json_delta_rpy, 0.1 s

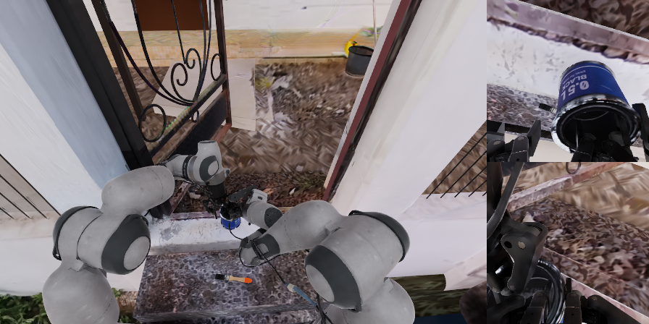R 507 -42 227, 63 33 -71, 47 -88 0, 19. L 464 29 231, -37 -10 -92, 27 -96 0, 47. Camera -83 -32 1122, 70 -5 -71, -6 -100 0

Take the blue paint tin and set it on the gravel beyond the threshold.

{"right": {"grip": 0.00}, "left": {"position": {"x": 0.8, "y": 6.2, "z": 12.9}, "rotation": {"roll": 0.3, "pitch": -0.8, "yaw": -0.3}, "grip": 0.52}}
